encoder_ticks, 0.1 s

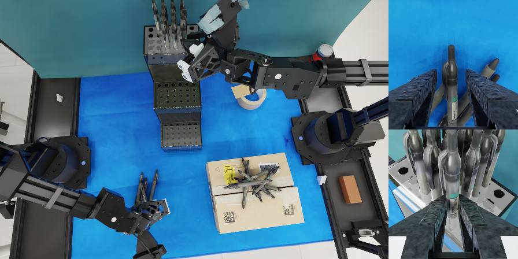R joints -7 -4 3 -63 46 69, 193 0 368, 71 61 -35, 66 -76 1, 8. L joints -34 14 29 1 48 43, -190 175 25, 1 0 -100, -24 97 0, 26. Camera -146 18 779, 29 -3 -96, -11 -99 0
1971,1999,2086,1332,2573,2838,8,1666,2202,2373,2054,2591,2534,26

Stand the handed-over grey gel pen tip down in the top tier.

1971,1996,2101,1317,2563,2858,0,1667,2205,2374,2054,2589,2534,27
